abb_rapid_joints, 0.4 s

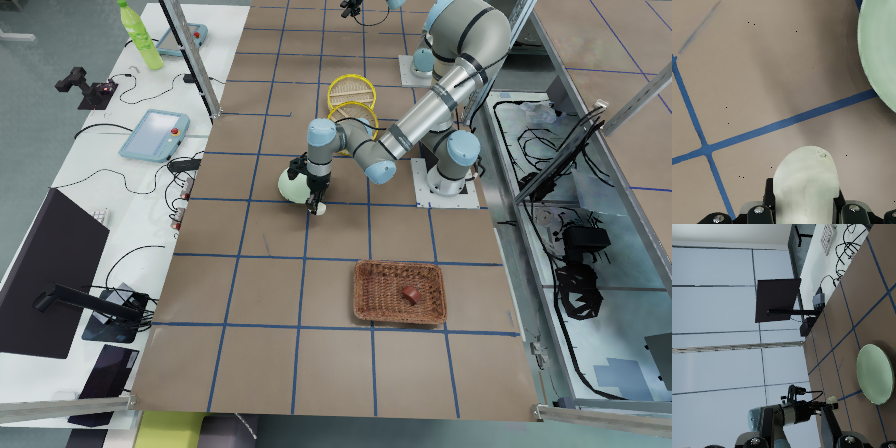R joints 73 -110 137 -171 -19 55, 436 -97 422, 53 82 -21, -11 -18 -98, 35. L joints -58 -101 -114 -45 97 53, 515 579 122, 8 19 -98, -34 -92 -21, 35. Camera 447 1126 1014, 0 -48 -88, -100 -3 2
T_ROB_R: MoveAbsJ [73.4,-110.1,136.8,-171.2,-18.9,55.1], vmax, fine, tool0;
T_ROB_R: g_MoveTo 35.3;
T_ROB_L: MoveAbsJ [-57.6,-100.8,-114.2,-44.8,96.9,53.1], vmax, fine, tool0;
T_ROB_L: g_MoveTo 35.2;

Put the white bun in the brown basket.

T_ROB_R: g_MoveTo 35.7;
T_ROB_L: MoveAbsJ [-35.8,-96.6,-116.0,-51.4,91.9,64.0], vmax, fine, tool0;
T_ROB_L: g_MoveTo 34.8;
